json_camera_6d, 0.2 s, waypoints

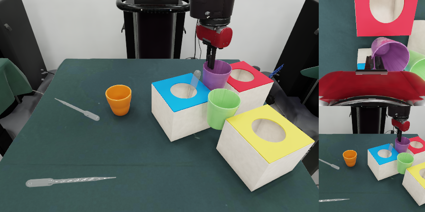R 141 -123 596, 3 82 57, 43 51 -75, 3. Camera 458, 2 -75 -66
{"arm": {"position": [0.141, -0.123, 0.596], "rotation": [0.904, -0.267, 0.333, 0.426, 0.505, -0.751], "gripper": 0.003}}

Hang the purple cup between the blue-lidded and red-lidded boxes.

{"arm": {"position": [0.143, -0.115, 0.604], "rotation": [0.905, -0.265, 0.332, 0.424, 0.506, -0.751], "gripper": 0.000}}
